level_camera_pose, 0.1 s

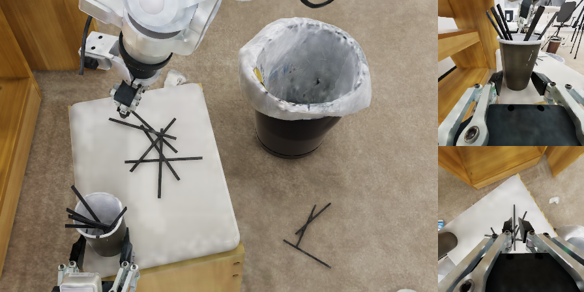R -142 666 464, -29 95 12, 37 -1 93, 14. L -154 682 268, 0 23 97, 100 0 0, 56. Camera 1138, 0 86 52, 100 0 0
R464667366471595512537499593014 L462671317500523597600500500056

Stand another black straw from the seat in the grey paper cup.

R463673366471595512537500593014 L462671317500523597600500500051
